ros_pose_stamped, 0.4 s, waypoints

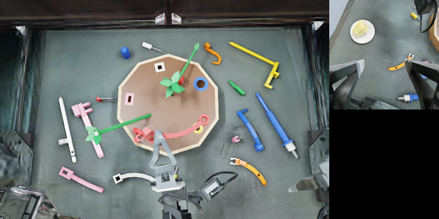R -76 -245 217, -19 48 -86, 93 38 0, 62. L 65 23 179, 100 9 0, 0 1 100, 10. Camera 2 5 718, 22 1 -98, -1 -100 -1
right_pose: {position: {x: -0.0757, y: -0.2449, z: 0.2171}, orientation: {x: -0.538, y: -0.800, z: -0.149, w: 0.220}}
right_gripper: {position: 0.0624}
left_pose: {position: {x: 0.0648, y: 0.0227, z: 0.1786}, orientation: {x: 0.472, y: 0.525, z: 0.521, w: 0.480}}
left_gripper: {position: 0.0097}

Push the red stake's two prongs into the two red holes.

right_pose: {position: {x: -0.0756, y: -0.2449, z: 0.2173}, orientation: {x: -0.537, y: -0.800, z: -0.150, w: 0.221}}
right_gripper: {position: 0.0634}
left_pose: {position: {x: 0.0655, y: 0.0216, z: 0.1613}, orientation: {x: 0.473, y: 0.527, z: 0.517, w: 0.480}}
left_gripper: {position: 0.0000}
